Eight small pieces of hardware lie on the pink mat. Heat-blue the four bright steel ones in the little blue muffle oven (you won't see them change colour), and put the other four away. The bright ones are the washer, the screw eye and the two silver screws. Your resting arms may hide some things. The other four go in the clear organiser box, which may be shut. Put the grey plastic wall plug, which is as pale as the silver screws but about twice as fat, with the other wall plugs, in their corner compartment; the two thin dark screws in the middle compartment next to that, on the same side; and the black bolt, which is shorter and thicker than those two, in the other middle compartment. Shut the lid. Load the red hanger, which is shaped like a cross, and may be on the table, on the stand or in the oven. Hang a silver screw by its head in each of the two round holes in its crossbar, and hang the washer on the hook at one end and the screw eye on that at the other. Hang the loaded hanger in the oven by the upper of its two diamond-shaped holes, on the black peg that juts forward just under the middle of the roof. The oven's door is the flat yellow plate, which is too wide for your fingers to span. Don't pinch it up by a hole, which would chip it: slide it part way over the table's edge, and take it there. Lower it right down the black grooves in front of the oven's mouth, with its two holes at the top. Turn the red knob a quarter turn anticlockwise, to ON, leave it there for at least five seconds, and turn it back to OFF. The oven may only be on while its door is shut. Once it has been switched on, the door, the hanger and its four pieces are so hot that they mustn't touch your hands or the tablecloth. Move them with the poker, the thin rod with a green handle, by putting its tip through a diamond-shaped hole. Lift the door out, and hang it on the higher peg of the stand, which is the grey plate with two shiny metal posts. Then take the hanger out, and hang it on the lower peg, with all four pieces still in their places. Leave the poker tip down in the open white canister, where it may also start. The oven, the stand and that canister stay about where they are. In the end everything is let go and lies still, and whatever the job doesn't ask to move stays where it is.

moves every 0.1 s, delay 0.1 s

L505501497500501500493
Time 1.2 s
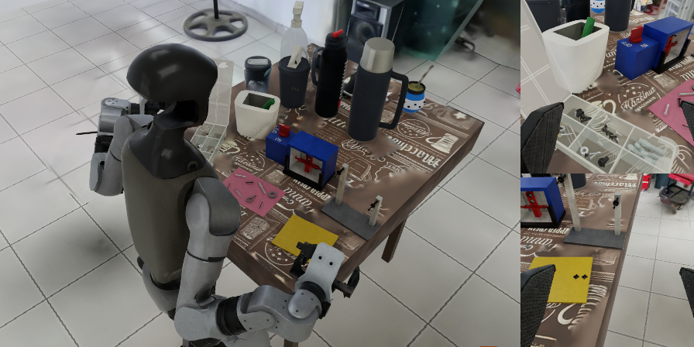C545 R535679375550526583585506447082e471682345 L451679485594526522524494403082e409687434

L510502494501502501493
L514503492
L515503491501502502500e493495493
L514502492e490493494
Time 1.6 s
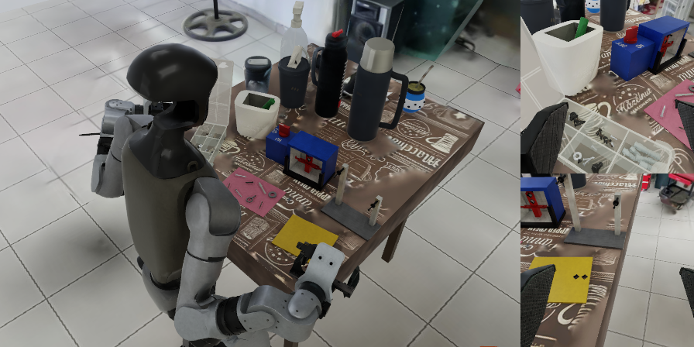C545 R535679375550526583585506447082e471682345 L454680483594527521523495403076e409687433

L515500490501505501490
L517499491502506501490
L516501491502506502494
L516502490502505502500
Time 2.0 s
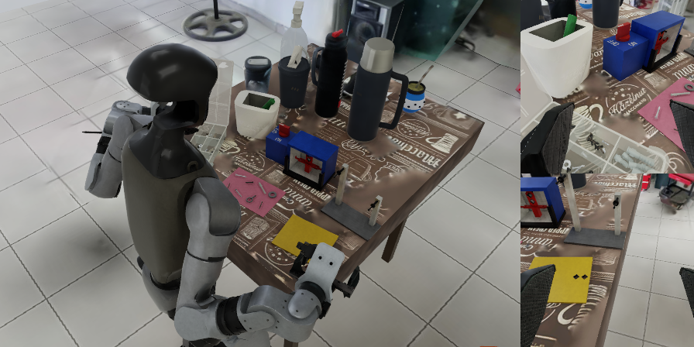C545 R535679375550526583585506447082e471682345 L459681480594528517519496402066e407686432

L515503491502505503500e496497501
L515503491502505503500e495496502
L515503490502505503500
L513501491502504501500
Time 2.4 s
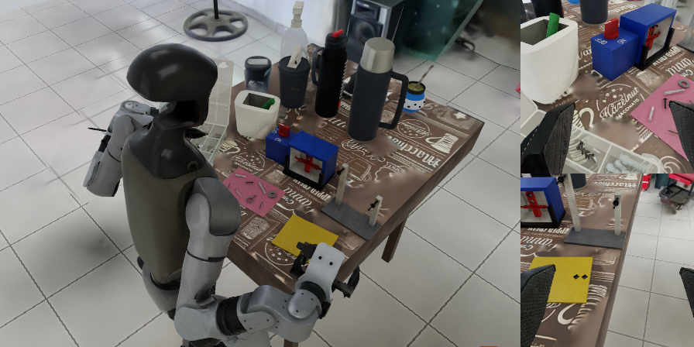C545 R535679375550526583585506447082e471682345 L464682477594532513514498401066e407685433

L512502492502505502491
L513503492502506503491
L514504491502506504495
L515504491502506504500
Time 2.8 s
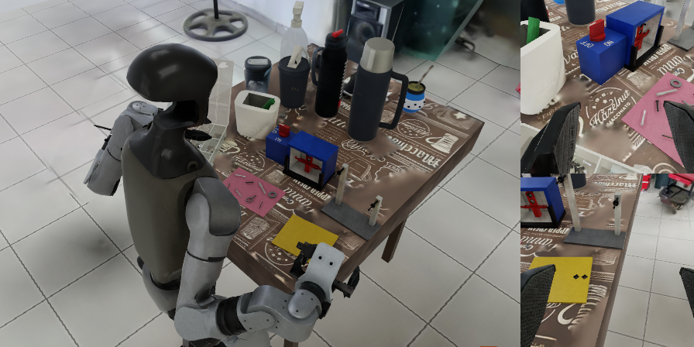C545 R535679375550526583585506447082e471682345 L469683474594534507508500400058e407685435

L515504491502506504500
L514504492502506503500e496495511
L513505491502507504492e495494512
L514505490502508504492
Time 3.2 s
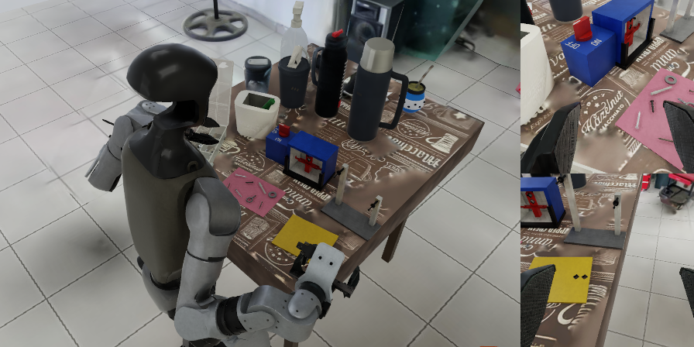C545 R535679375550526583585506447082e471682345 L474685472592538502501503400055e407685439

L515505490502508504495
L515505491502508504500
L512505492502507504500
L512506492502508504493
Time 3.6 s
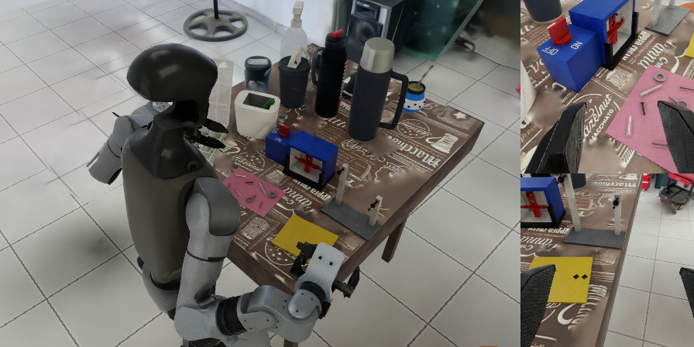C545 R535679375550526583585506447082e471682345 L479686468590542493490506401049e407683444

L512507493503508505493
L513507493503509505500e503492520
L512508493503508505500e503492520
L513508492502509505493
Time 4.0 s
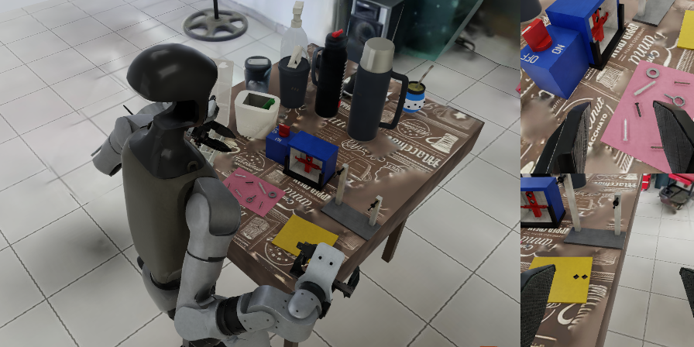C545 R535679375550526583585506447082e471682345 L483689466586548486480509402043e409682450

L514507491502510505493
L513508492503511506500
L510508494502508505500
L509509495503508505493
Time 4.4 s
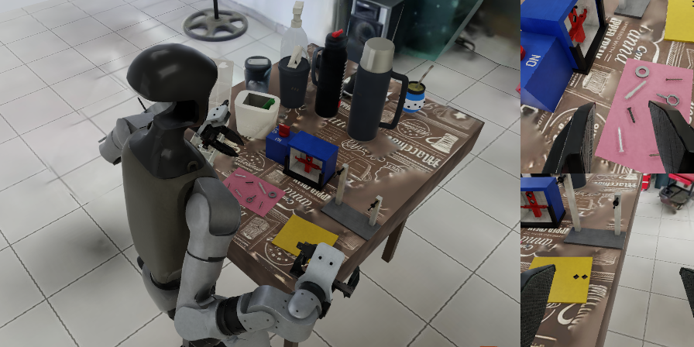C545 R535679375550526583585506447082e471682345 L488691462581554477466510406036e412680457

L510510494503510506493
L511510494504511506500
L508507496503508504500
L507508496503508505494
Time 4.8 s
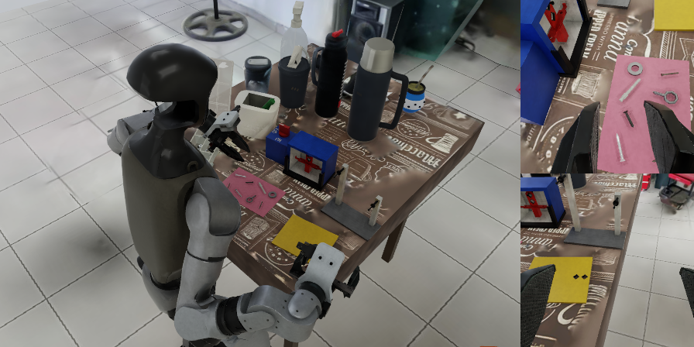C545 R535679375550526583585506447082e471682345 L491694460574560469455510411030e416678463

L509508496504511506494
L510509496505512506500
L509511496505512506493
L508511496505512506494
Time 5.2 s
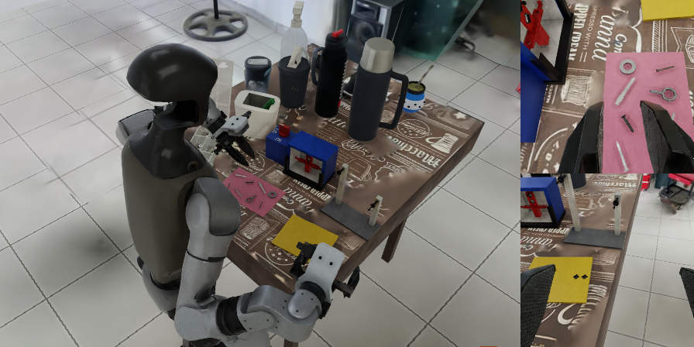C545 R535679375550526583585506447082e471682345 L494698458565566463443510418023e422676467

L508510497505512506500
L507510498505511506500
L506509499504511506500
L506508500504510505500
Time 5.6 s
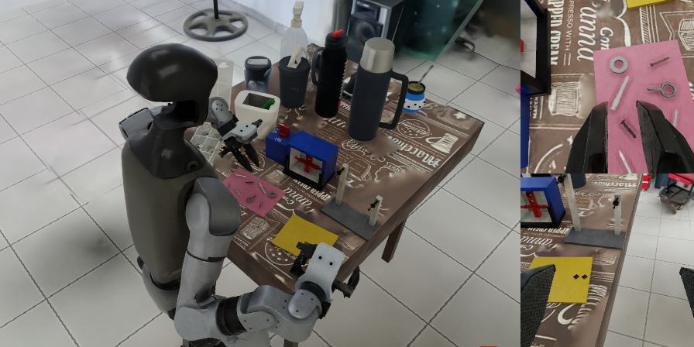C545 R535679375550526583585506447082e471682345 L496702456553573457431508428019e428674471

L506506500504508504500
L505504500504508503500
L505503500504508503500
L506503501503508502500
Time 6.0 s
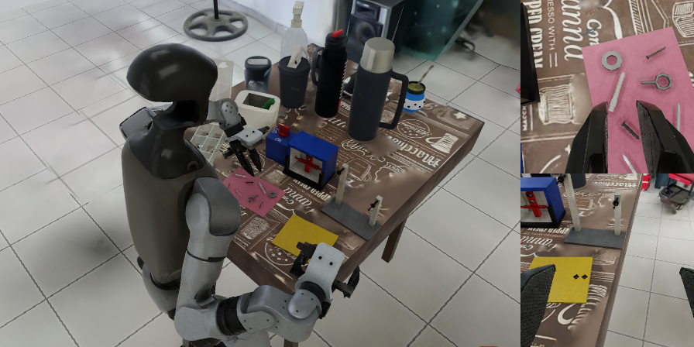C545 R535679375550526583585506447082e471682345 L497705455543578454423505436019e433673472

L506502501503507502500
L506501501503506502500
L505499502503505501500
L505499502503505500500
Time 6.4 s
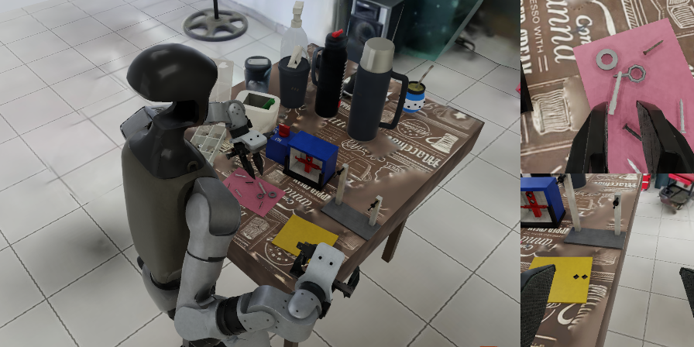C545 R535679375550526583585506447082e471682345 L498707454535580452418503443019e436672473

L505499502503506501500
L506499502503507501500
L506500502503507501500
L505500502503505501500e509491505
